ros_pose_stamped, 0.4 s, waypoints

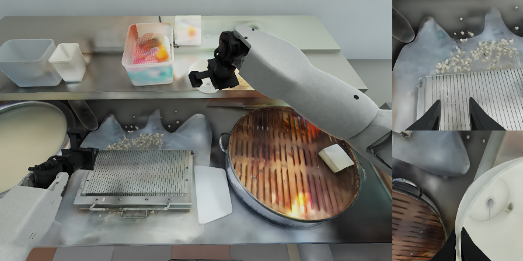R 665 -10 390, 33 12 -94, 88 33 35, 5. L 508 447 210, 74 -4 -68, -8 -100 -3, 30. Base. Camera 161 58 849, 57 0 -82, 1 -100 0
right_pose: {position: {x: 0.6648, y: -0.0103, z: 0.3904}, orientation: {x: 0.562, y: 0.808, z: 0.145, w: 0.104}}
right_gripper: {position: 0.0052}
left_pose: {position: {x: 0.5076, y: 0.4469, z: 0.2105}, orientation: {x: 0.915, y: -0.041, z: 0.402, w: 0.004}}
left_gripper: {position: 0.0299}
base: {forward: 0.0000, left: 0.0000, turn_left: 0.000}

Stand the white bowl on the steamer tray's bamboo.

right_pose: {position: {x: 0.6341, y: -0.0462, z: 0.3841}, orientation: {x: 0.562, y: 0.809, z: 0.141, w: 0.101}}
right_gripper: {position: 0.0000}
left_pose: {position: {x: 0.5199, y: 0.4200, z: 0.2025}, orientation: {x: 0.919, y: -0.096, z: 0.381, w: 0.007}}
base: {forward: 0.0000, left: 0.0000, turn_left: -0.001}
